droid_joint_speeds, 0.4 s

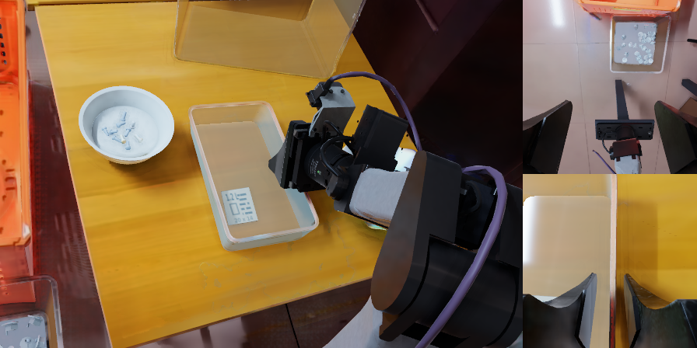R joints -32 99 42 14 -32 -17, 370 -368 31, 81 11 -58, 4 -99 -13, 28. L joints 11 85 110 -88 5 10, 270 274 310, 47 -1 -88, -1 -100 0, 87. Camera -6 7 704, 43 -40 -81, -30 -91 29

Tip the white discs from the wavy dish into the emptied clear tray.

[-0.01, -0.01, 0.02, -0.03, -0.02, 0.00, 0.66, 0.00, 0.00, 0.00, 0.00, 0.00, 0.00, 0.00]
